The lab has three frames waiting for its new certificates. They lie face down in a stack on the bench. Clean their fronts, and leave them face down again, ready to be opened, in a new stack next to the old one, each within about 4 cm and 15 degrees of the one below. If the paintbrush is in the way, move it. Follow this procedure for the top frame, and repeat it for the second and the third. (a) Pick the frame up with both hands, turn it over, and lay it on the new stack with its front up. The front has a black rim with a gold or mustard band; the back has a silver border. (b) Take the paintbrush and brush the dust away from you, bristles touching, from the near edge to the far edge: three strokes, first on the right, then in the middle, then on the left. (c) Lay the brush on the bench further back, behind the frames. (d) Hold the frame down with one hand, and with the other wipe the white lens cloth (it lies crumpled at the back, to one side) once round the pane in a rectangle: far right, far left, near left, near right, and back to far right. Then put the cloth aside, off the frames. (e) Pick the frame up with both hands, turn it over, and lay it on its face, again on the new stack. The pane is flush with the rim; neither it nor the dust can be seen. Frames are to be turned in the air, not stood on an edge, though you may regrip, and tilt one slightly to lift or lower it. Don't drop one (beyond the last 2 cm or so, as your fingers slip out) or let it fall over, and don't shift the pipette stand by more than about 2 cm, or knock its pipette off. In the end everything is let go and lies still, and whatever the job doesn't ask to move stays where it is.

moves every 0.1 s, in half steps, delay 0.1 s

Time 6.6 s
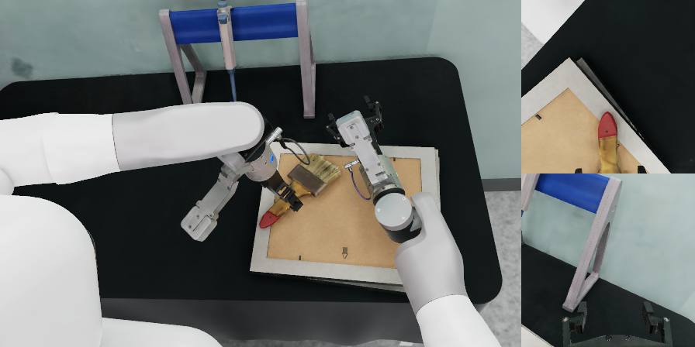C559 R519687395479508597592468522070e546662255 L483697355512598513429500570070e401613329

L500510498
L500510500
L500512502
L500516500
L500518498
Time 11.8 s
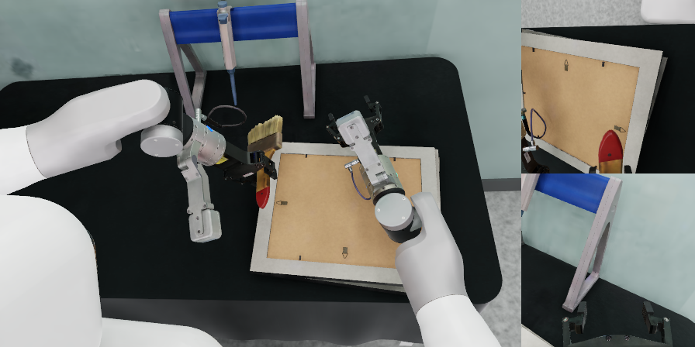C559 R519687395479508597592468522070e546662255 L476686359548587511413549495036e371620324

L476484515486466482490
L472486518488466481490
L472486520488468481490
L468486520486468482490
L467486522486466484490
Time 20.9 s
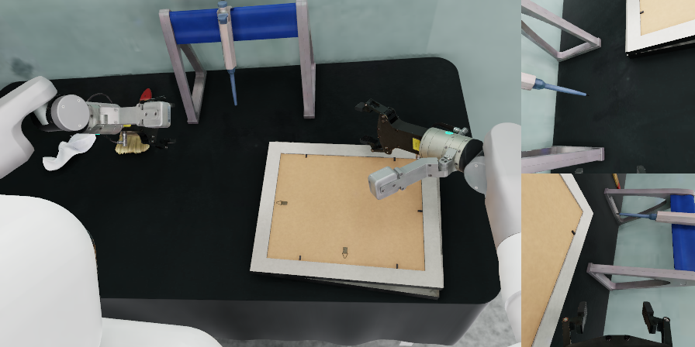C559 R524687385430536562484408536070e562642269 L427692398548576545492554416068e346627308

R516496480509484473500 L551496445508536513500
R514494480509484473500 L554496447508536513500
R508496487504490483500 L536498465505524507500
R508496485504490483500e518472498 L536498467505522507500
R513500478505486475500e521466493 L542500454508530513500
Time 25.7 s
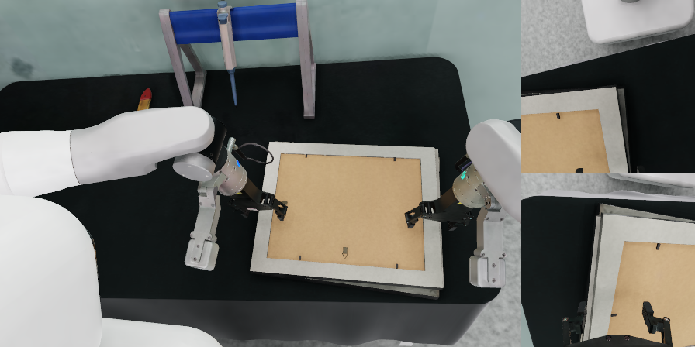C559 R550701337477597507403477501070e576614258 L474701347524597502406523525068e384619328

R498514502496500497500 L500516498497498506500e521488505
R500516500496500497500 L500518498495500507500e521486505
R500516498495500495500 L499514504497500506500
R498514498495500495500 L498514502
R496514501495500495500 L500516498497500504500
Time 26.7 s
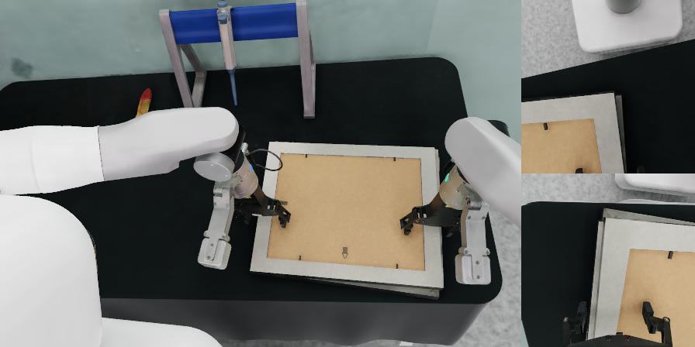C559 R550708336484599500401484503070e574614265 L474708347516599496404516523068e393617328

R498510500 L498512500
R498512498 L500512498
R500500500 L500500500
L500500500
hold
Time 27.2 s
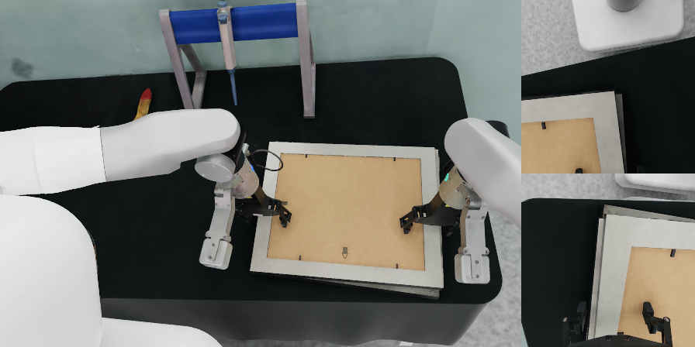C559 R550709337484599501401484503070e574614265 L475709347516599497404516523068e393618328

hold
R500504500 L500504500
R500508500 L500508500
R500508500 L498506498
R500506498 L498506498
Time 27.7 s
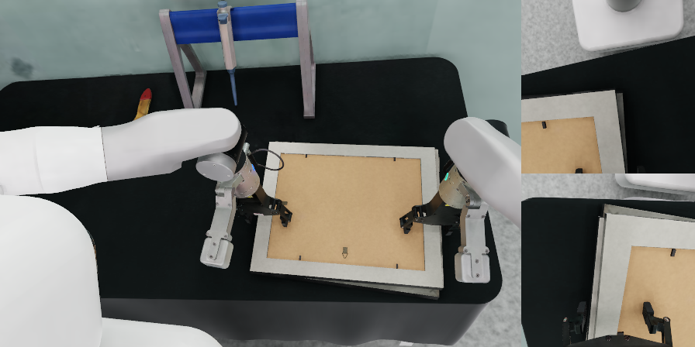C559 R550709337484599501401484503070e574614265 L475709347516599497404516523068e393618328

R500506498 L498506498
R500506498 L498506498
R500506498 L498506498
R499506496 L496506499
R499506496 L496506499
R499506496 L498506496
R501496492501500508500 L495498495499502492500
R500486488500500514500 L493488491496502486500
R495490493499500508500 L501490494497500490500
R486498502 L516498496
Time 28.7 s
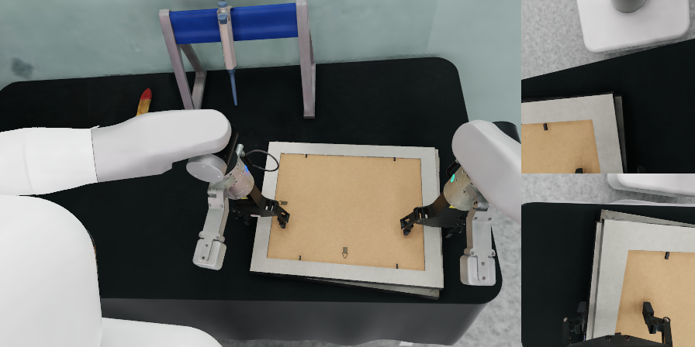C559 R549708336478598500402478503070e574614264 L474709346521598495405521523069e390618328

R478502505 L522502497
R478502503e499488510 L520502497
R488502500e501484508 L512500498
R490498501 L512498498
R484496504 L514498500
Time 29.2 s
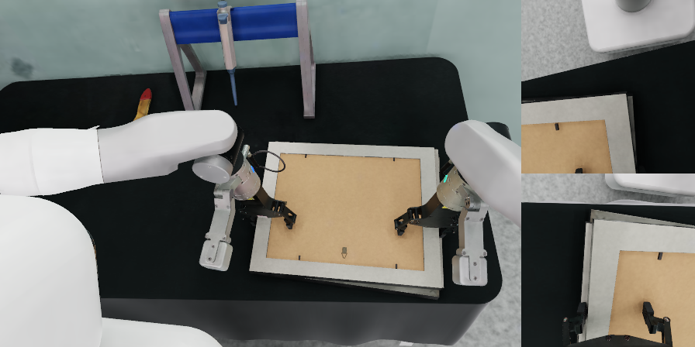C559 R546708336478598500402478503070e574613266 L478709346522598495405522524069e392618328

R478496505 L518496498
R476494503 L518496496
R478494503 L515496494
R478494503501498506500 L515496492
R478496503501500506500 L515496492
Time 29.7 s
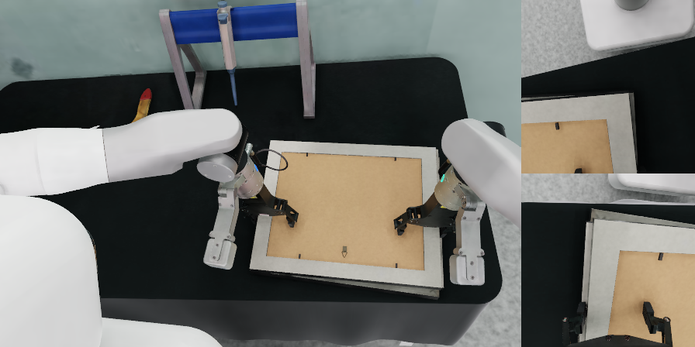C559 R546708336481598500402481504071e574612266 L478709347520598496405521523070e394619328

R478496503501500506500 L515494492
R478494503501498506500 L513494492
R478494503501498506500 L513494490
R478494503501498506500 L515494490
R478494503501498506500 L515496492
R474482503516496514500 L517482490510502485500
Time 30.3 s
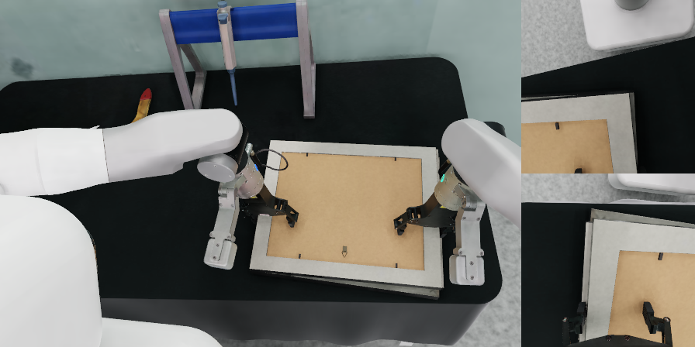C559 R546709336481598500402481504071e574612265 L478709347520598496405520523070e392619328

R470468502531496522500 L521468487521504473500
R469460494536494526500 L519460479524508469500
R469460492534492526500 L519456479526508468500
R469464492534490526500 L517458478526510466500
R469466492534488526500 L517460476526512466500
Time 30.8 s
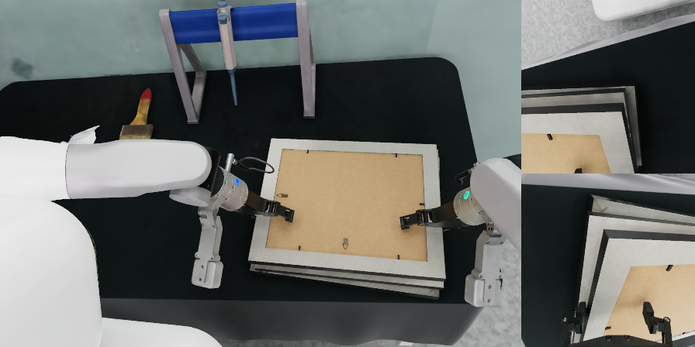C559 R547702337469591526405469494071e577607250 L478703348538591516410531532070e380618327

R466470486534486526500 L513464474524514469500
R468472486533484524500 L515468474524516469500
R468476484533482524500 L515470476526516470500
R468478486533482524500 L513472472526516470500
R470482486531484524500 L516474470524518469500
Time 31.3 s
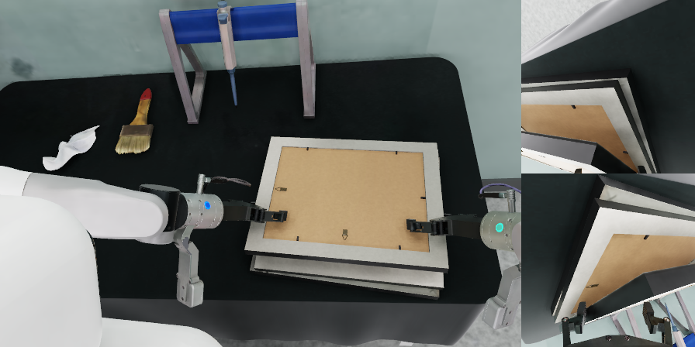C559 R548696336452573548412461473071e577602239 L477698347559573534422540549070e365619323

R470486486529484524500 L514478470522518469500
R472488487517490534500 L514478472509510462500
R473488491505496542500 L515478474495504458500
R471486498497498543500 L512478480485498460500
R471486498489500542500 L512476486481494462500
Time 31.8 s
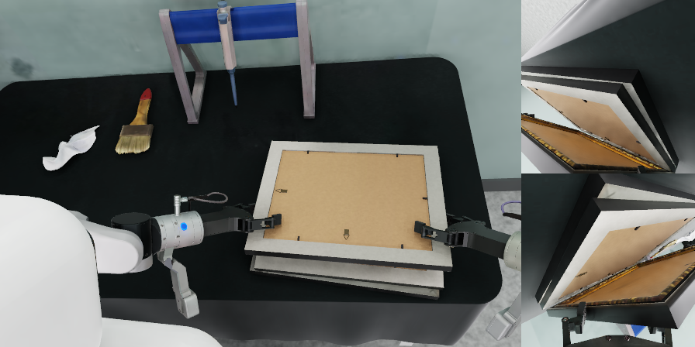C559 R549693334437551558424446464071e577603240 L476695345578551537437554556070e356624316

R474486499485504540500 L513472490476492467500
R474486501483506539500 L515474492472492469500
R474488503478508535500 L516472496472490473500e487526479
R472486506476508531500 L515474494471490476500
R474486505476510529500 L515474494469488478500
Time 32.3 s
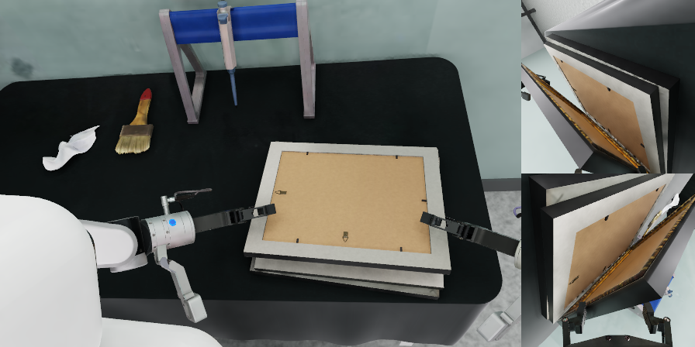C559 R550692334430541558440422483071e577606245 L475693346583541537447578532070e351629311

R475484511475512527500 L515476494469488480500
R476484513475512525500 L517476494467488482500
R478482515475512523500 L517478494468488484500
R480484515473512522500 L517480494468488488500
R494490515470516516500 L507488505467484492500
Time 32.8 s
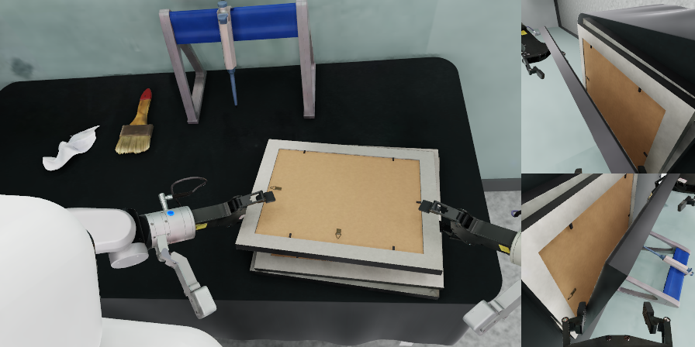C559 R548690336430542558457410513070e577606245 L476691347583542537456590499070e350632308

R493492511477514513500 L507488505473486493500
R491490507485510510500 L510488503481490494500
R484490502495506511460 L510486497493492489460
R480484501504506514460 L507484495500494484460
R473484495507508521460 L499484490501494478460
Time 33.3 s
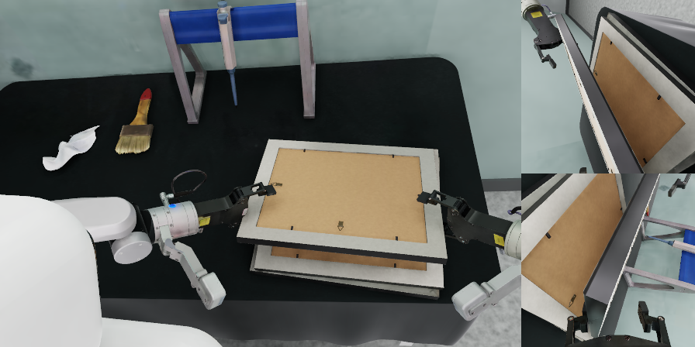C559 R546689338431543559469410530050e578606244 L478689348582542538463591479049e350634307

R471484492510508527460 L491484493503492473461
R466484490510506529470 L483482492504492471470
R466490488509504525479 L481482490503494475478
R472492489507502519481 L483484490503496479480
R477494491504500512483 L485486494504496487482
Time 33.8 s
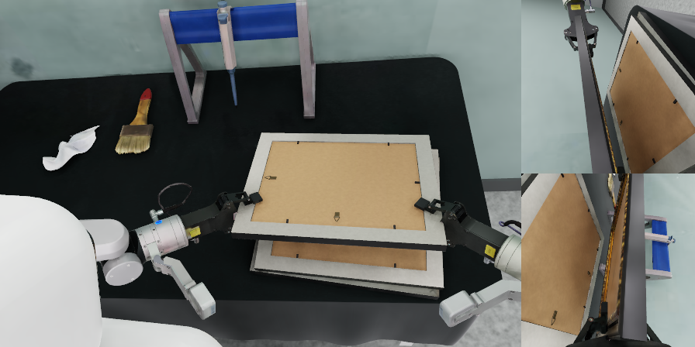C559 R542685337430523567490403523017e577607245 L474686346587523545485597480018e346638301

R479490497505500509483 L485492496503498494484
R482488498507500507484 L488488498503498494484
R481490496505500507490 L488488498503498494485
R483490496505502505490 L488488498503498494490
R485490496505502505490 L488488498505498493490
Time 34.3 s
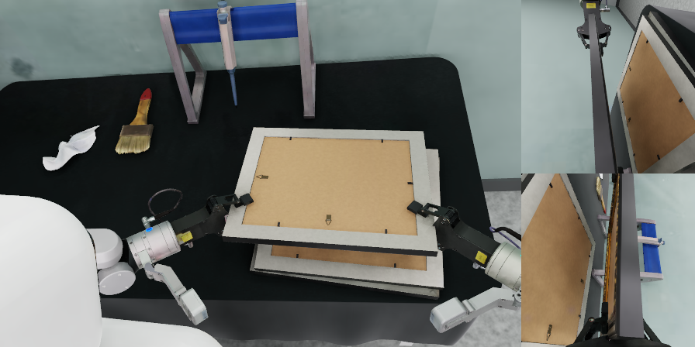C559 R538683336429516569496402519016e577608246 L470684345587516547492598482016e344638298

R492492497 L494490499
R496496501 L500494498
R498496502 L500494500
R498496502 L500494500
R498496502 L500494500
R498496502 L502494500
R498496500 L502494500
L500496500
hold
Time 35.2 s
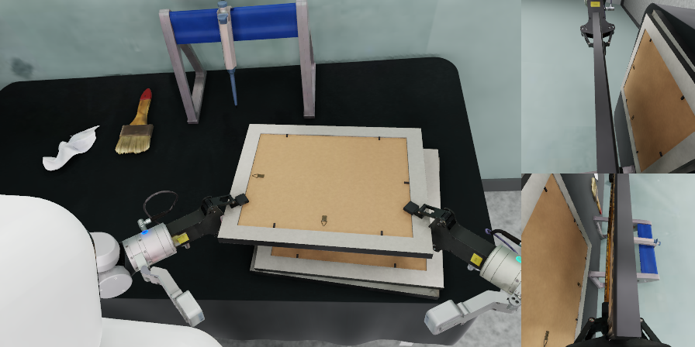C559 R537682336429514569498402518015e577607245 L469683345587513548494598483015e342637296

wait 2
R486484498490502503490 L488482502488504502490
R471470494479504507490 L474466505478508503490
R457452494473504512490 L461448509472510500490
R453446492472504514490 L455442508467508498490
R448442491470504514490 L453438508466508502490
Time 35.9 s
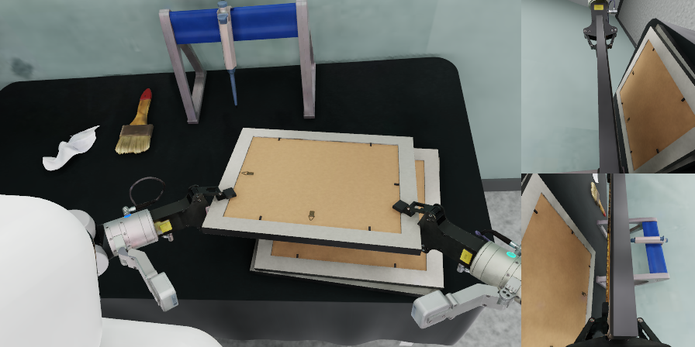C559 R531677334431522569505406535014e577602239 L463677346589522540492594466015e336630294

R448440491467502512490 L450436506466510504490
R448438489467500512490 L450436504467512506490
R448438489468498514490 L450436504467510506490
R450438486470496516490 L450438502466508504490
R452440486470494516490 L449440499466508502490
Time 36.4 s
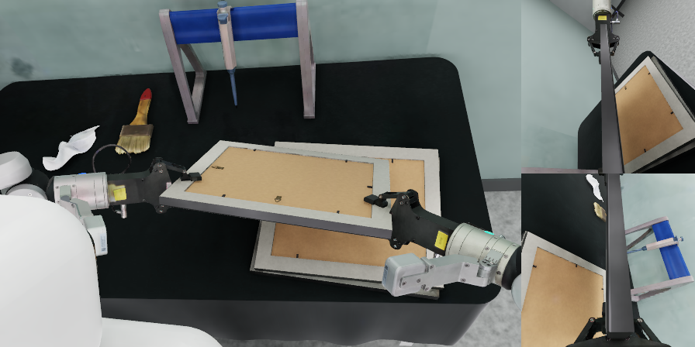C559 R518665331428535560517424563014e575595229 L451662345591537521484576437014e328616289

R454442486470490516490 L451444492464506503490
R456442488470488518490 L452446490466504502490
R462446487472488520490 L456450486466502500490
R462450487474488519490 L455454482466500498490
R464454489473486522490 L457458479465500496490
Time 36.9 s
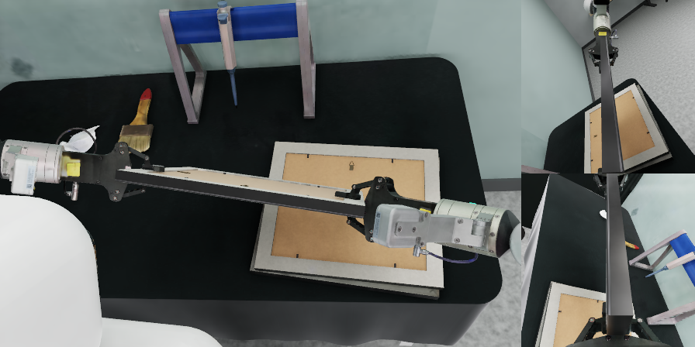C559 R507652326417537542520450584014e575594228 L440648340591541503480551416014e325609283

R468454490473486524490 L459460479465500494490
R473460493475488523490 L463462479467498494490
R475462493475488523490 L463464479467496492490
R477466497475488523490 L465466480466496490490
R478468501475488523490 L467470482466496490490
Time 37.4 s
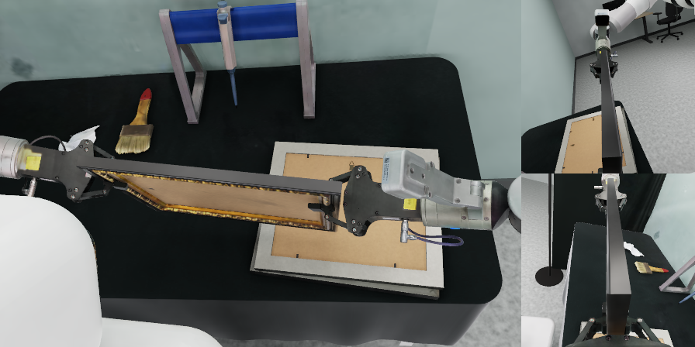C559 R498641322406527523517478596014e576598234 L432639334593535492483523404014e322606277

R480474505473490524490 L468474486466494490490
R480476505473490526490 L470476488464494489490
R483482510471492526490 L473480491464492487490
R483488512471494524490 L475482497466492484490
R484494518471496524490 L476488503466492484490
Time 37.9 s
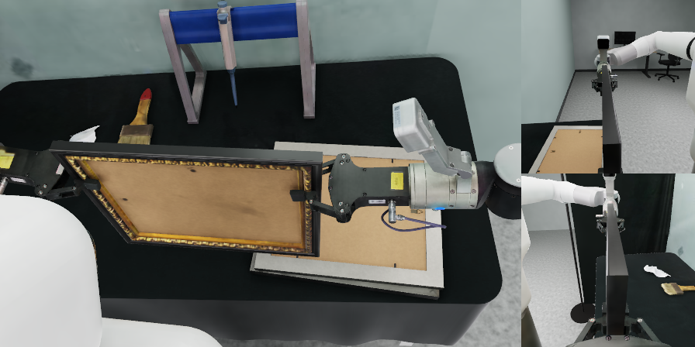C559 R492634323401508510511506599014e577604244 L425632331597521489490495401014e321604272

R485498522469496526490 L477490507464490485490
R486504528467498526490 L477496513464488485490
R484510530469500524490 L476500519465488482490
R482516535469500522490 L475508525465488482490
R483522537467502522490 L475512527465486482490
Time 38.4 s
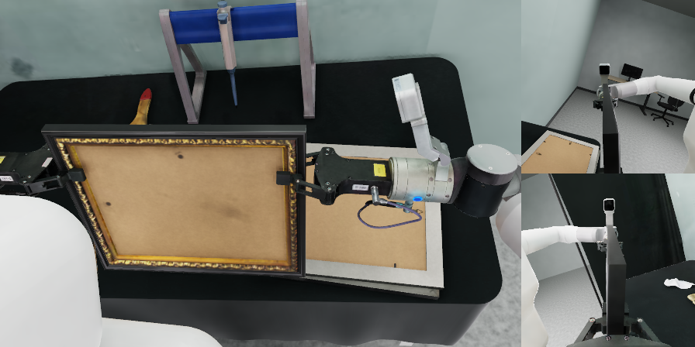C559 R487634330401488509504535594014e576612254 L420630335600504495496466406014e321604270

R479528539467504522490e486550532 L474520532465486482490
R475536542466506521490e484552530 L470528536465486482490
R471542544466508521490 L467538539465484482490
R469550542468508518490 L465546539466484484490
R481536525479504511490 L477532523479490491490
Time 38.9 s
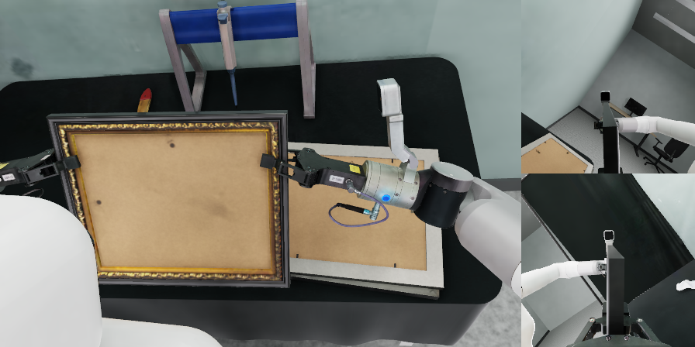C559 R481641341405474519500561580014e573623262 L413637344599490509501440420014e321606273

R479536521483504508490 L477534523483490490490
R472544530477508511490 L468542532478488487490
R469548528477506509490 L467546528478490489490
R471548524481508507490 L469548528481488492490
R467550526478512505490 L466550531479486493490
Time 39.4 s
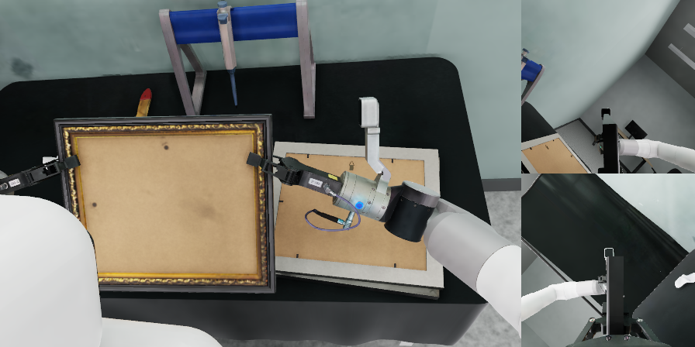C559 R475651348409471530498574567014e568631267 L407647350597485521503426433014e323610276

R463560525476512503490 L462558531479484495490e505528505
R476538515486506502490 L476538519488490498490e504522499
R476538515488508498490e486526500 L476540519488488500490
R469548522483514496490e484530498 L469550526484486500490
R460558521481514496490 L461562529482484502490
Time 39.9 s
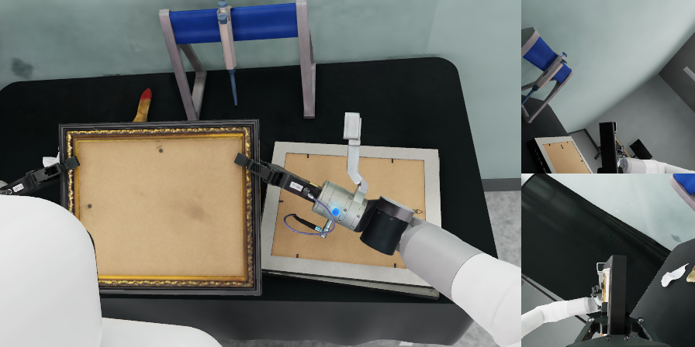C559 R468662354413476544504584555017e565637269 L400658357593486533507417444015e324614278

R473538512488508498490 L474542519488488502490
R473536512489510495490 L476544517488488504490
R468548518487514492490 L469554524487486506490
R458556516483514492482 L461564527485484508490
R471534508489508495481 L474542516491490505490
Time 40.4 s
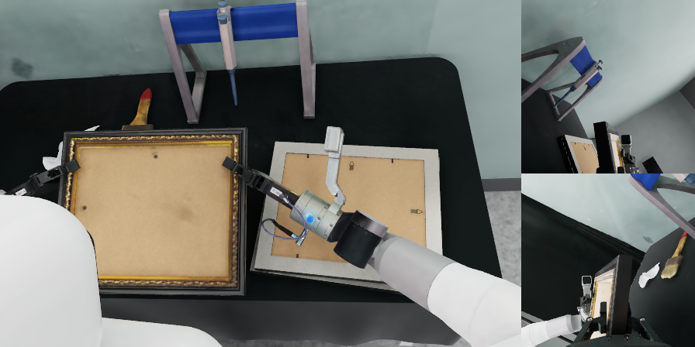C559 R461674360419487557515590542020e560643270 L392670363589493546516412456018e324617279

R473534510491508493480 L477542513491492505482
R468544518489512489490 L470554520487488508482
R464546517487512490479 L468560520487486510481
R462546517487512490478 L468562518487488510480
R462548519487512490477 L468564518487490510479
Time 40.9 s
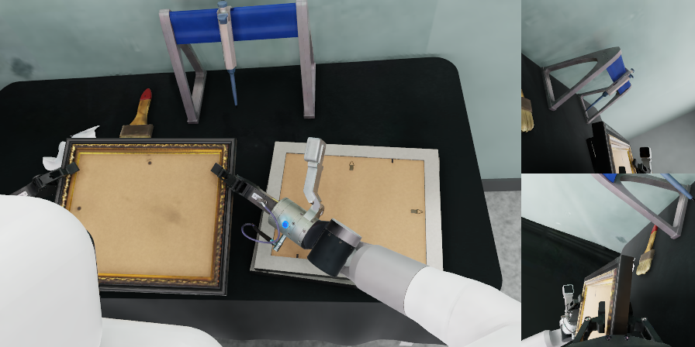C559 R454685364425501566527592529024e556648273 L384682369583504555527410466022e326620280

R467536512491508493476 L476552513489492507479e508524501
R468536514493508493475e467528506 L477554513489492507478e508526501
R462544519491512489475e459532509 L472562516489490507490
R469526510493508495490 L479544513493494505490
R467524508495504495490 L482540514493494505490
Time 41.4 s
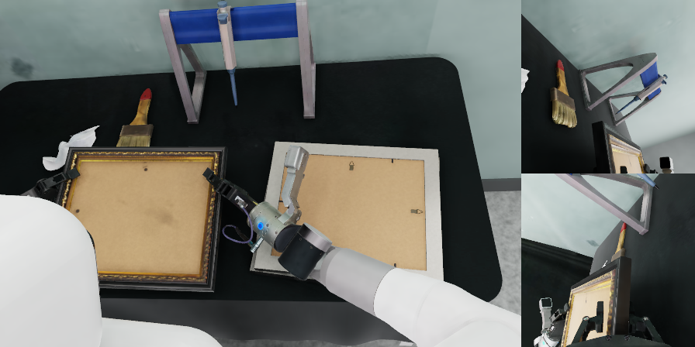C559 R448697369433515573538591516027e548654276 L376695374578515561536410477025e328625282

R461536513493506491490 L476552517489492507490
R456544516491508491490 L472558520489492507490
R453540514491506493490 L474556519491494505490
R467520506496502497490 L487534512494496503490
R478504499492500487514 L502516504494498515514
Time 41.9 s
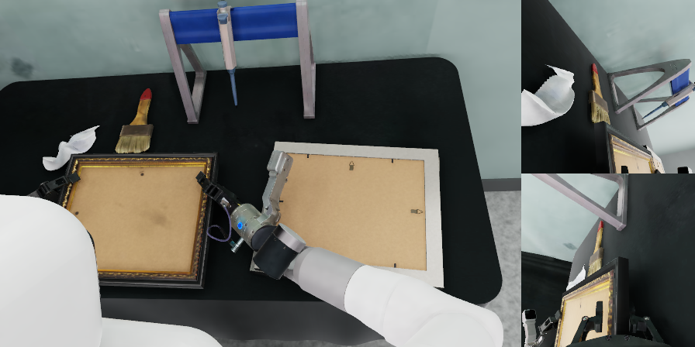C559 R442708373440527576546589505029e539657280 L369707378572525565543411487028e331629284

R481500494487500476509 L510512499489498528511
R481498494494498472514 L506508497496500531516
R490506497500496470508 L498510498502500530509
R499512496500498468505 L490512499503500522505
R506506501500500468500e492492517 L482506500502500512500
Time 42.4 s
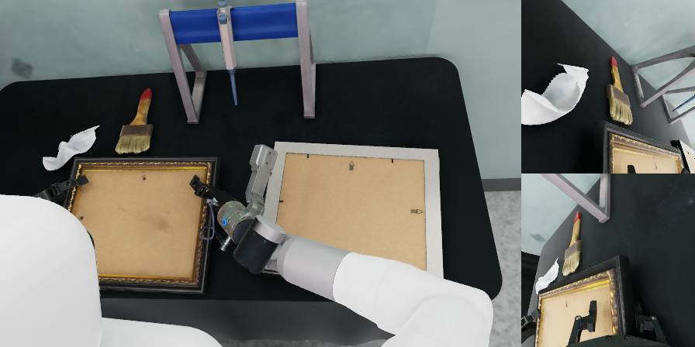C559 R441712372451546574566575497045e538655284 L370712378563544564563423491045e328624283

R510500501500500484500e501496504 L474504501
R514498498 L472504502
R520498499 L470504500
R520500499 L474504499
R512502498 L482504498
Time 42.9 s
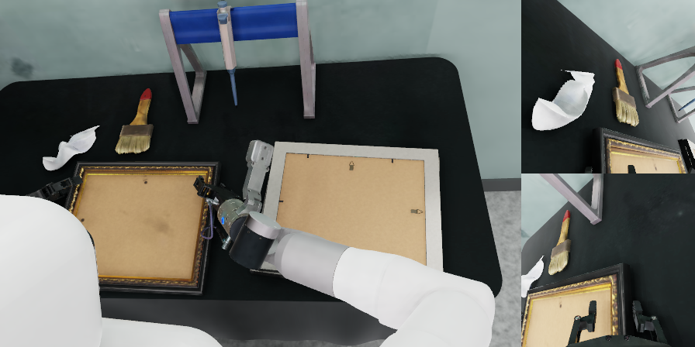C559 R444712372456551574573568497045e539654286 L365712379561546564566425490045e328623282

R514492498 L480494501
R518482498 L476484501
R516488502 L478486501
R506494503 L488492500
L494498501
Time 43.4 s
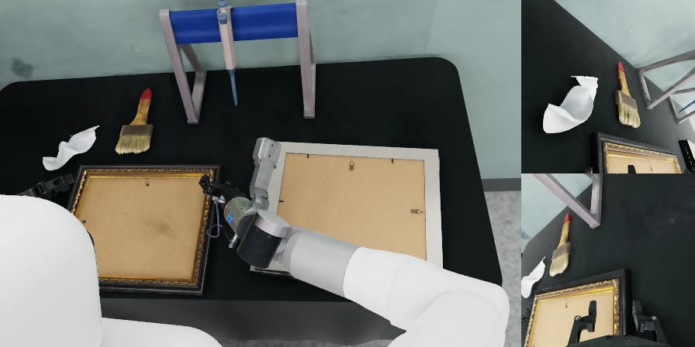C559 R447710371455551574573569497045e542652285 L362710379561546564566426490045e327622282

L494498501
L494498501
L496498501
hold
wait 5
R502494500505490495523 L499472506499500510524
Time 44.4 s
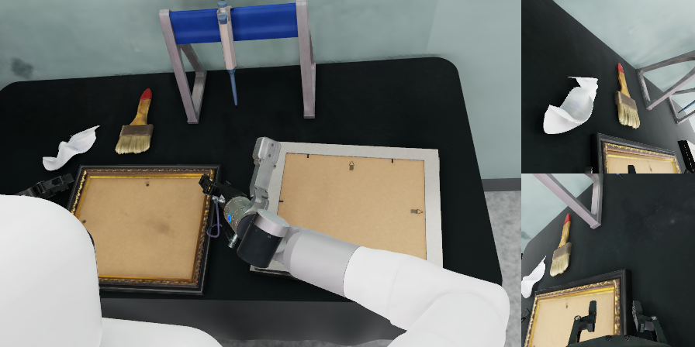C559 R447710372455551574573568497045e542652285 L362710379561546564566426490045e327621281

R502486498509482493523 L500444514501500520524
R504480499511482491516 L503420522503500524516
R500484498507490495500 L506448513502500514500
R499486496507488495500 L522460527502502514500
R501484492509480493500 L535468540499502524500
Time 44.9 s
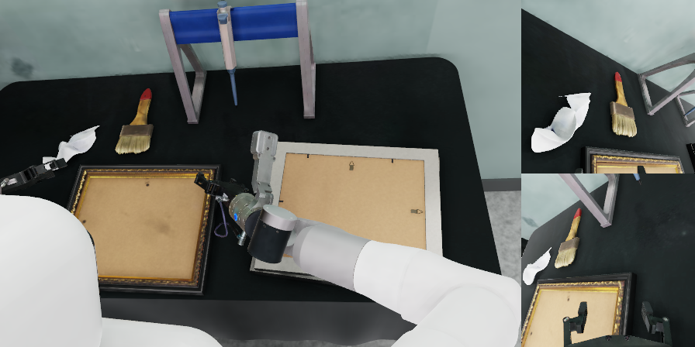C559 R448707371449549571576564511068e546648285 L361700382552556564577437492068e324613278

R505480495509480493500 L547452552503502524500
R507482495509482493500 L555466551505502522500
R505484491511482493500 L557480553503502520500
R507484489511482493500 L564486554501502520500
R505488491507488495500 L548486542502502514500
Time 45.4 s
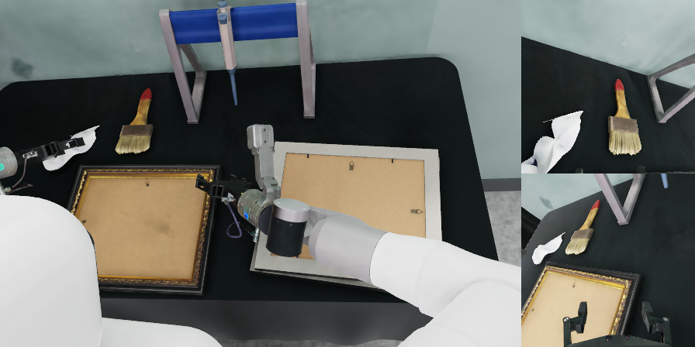C559 R449703369441546566577557529068e550644286 L370695393538566564589455493068e326615283

R507488493507488495500 L550492540502504514500
R506488487507484493500 L548504546501502520500
R510486487509482493500 L564502554503502520500
R507488491507488495500 L546498540502502514500
R511492489507488495500 L543506539500502516500
